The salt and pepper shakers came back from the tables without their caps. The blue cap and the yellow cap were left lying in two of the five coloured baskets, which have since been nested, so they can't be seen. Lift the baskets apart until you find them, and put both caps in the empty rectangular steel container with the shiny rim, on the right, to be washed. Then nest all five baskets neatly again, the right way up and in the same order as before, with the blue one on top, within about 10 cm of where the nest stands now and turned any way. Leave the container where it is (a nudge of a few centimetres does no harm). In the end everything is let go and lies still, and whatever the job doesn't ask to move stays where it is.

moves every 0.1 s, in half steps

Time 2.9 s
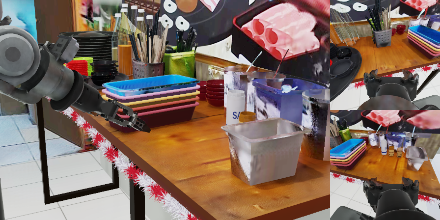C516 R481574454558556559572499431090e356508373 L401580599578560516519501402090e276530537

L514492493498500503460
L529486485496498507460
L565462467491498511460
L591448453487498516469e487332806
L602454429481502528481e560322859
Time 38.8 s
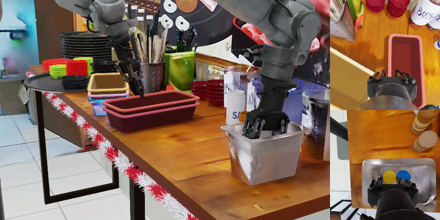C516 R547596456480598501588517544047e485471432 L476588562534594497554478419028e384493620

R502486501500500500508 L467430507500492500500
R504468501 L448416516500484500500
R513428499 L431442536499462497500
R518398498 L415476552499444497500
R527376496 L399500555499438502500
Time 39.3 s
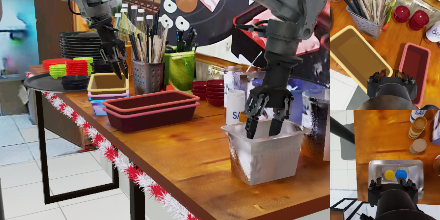C516 R548581456479598501587518545056e483463429 L462574573534594510578477442029e366488626

R528370494 L400502554499438502500
R503384495506502487529 L403502553499438502500
R478400500511502476529 L403504556498436503500
R463432497512500482520 L409506550497442501500
R468456498509500489505e453448445 L415506549497446501500
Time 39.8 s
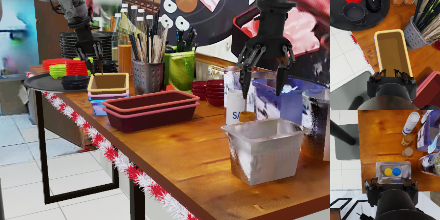C516 R547558456492599507589505545084e473447417 L442574590523594526597477495029e348489627

R481482497503500495500e476472479 L437504533499462502500
R492494497 L462502518499476502500
L482502505499490502500
L493502500
L496502495
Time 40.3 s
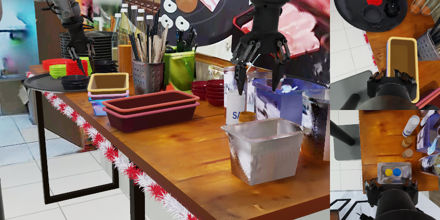C516 R545556456493599507589503545084e470444415 L436575595519594529597478511029e342489627

L496502495
L498502496
L498502496
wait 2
L502512501
L504524505
L507536512
L508542513
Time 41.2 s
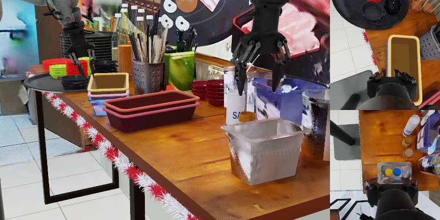C516 R545556455493599507589503545084e470444415 L436579595518594528597478510029e343490627

L507534512
L505524511
L506510509501500498471
L503504507503500499471
L502502504503500499481
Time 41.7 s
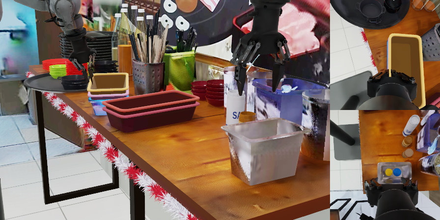C516 R545556455493599507589503545084e470444415 L437584597518594529597478510009e344491627

L501502503500500500492
L501484503500500500492
L501464503500500500492
L504418501
L508384498
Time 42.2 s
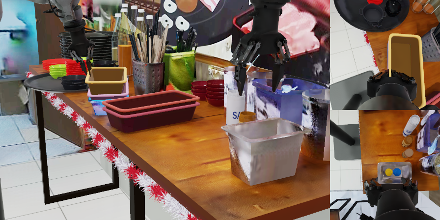C516 R545556455493599507589503545084e470444415 L435578597516595528597480511009e343489627

L522418457502524494492
L525468416501546496492
L537504390500560500492
L558516390501562498492
L576518414501562498492
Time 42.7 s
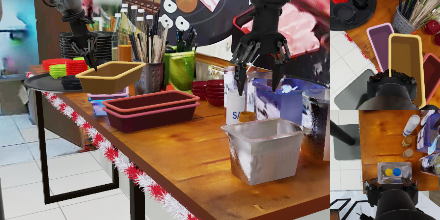C516 R545556455493599507589503545084e470444415 L442569575528594520594478472009e353487627

L586514439500562500492
L610506467500558500492
L626504476500556500492
L627500486501548498492
L619498490499542497492
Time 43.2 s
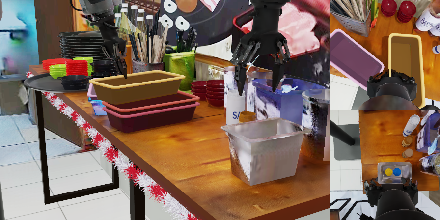C516 R545556455493599507589503545084e470444415 L468572561533594500562478424009e375487624

L586496497499528497492
L556496506502514497492
L528496504501506498492e513512494
L513496502e504512498
L506498502
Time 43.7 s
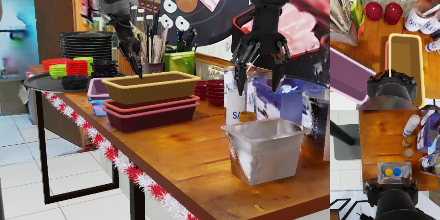C516 R545556455493599507589503545084e470444415 L476572561533594496553478418009e382489621

L505496503
L505496503
L503496502
hold
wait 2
L500514500
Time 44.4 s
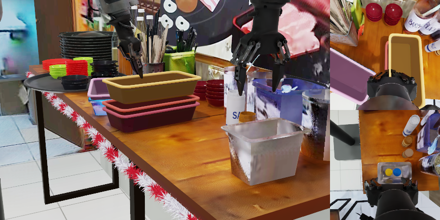C516 R545556455493599507589503545084e470444415 L477572562534594496553478418009e382489621

L498530499
L492550497
L492560497
L494548498
L496534499
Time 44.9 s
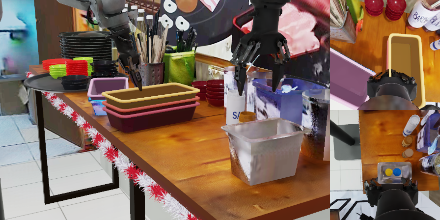C516 R545556455493599507589503545084e470444415 L476582561534594496553478418009e382493621

L501516498500500500522
L498510499500500500522
L493486500500500500518
L484468499500500500506e489474505
L464452515500486500500e466470516
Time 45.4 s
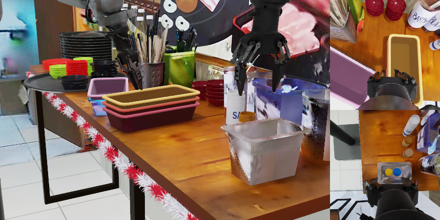C516 R545556455493599507589503545084e470444415 L475581561534594496553478418028e381492621

L441452531500470500500
L420474545500454500500
L411490551500442500500
L404506554499438502500
L403510553497440501500
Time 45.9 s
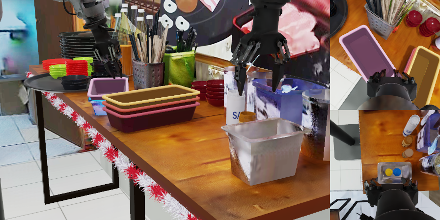C516 R545556455493599507589503545084e470444415 L457575577532594514586477455029e362489626

L401516555499440502500
L401518555499438502500
L409520550499444502500
L417522549499450502500
L442518533499464502500
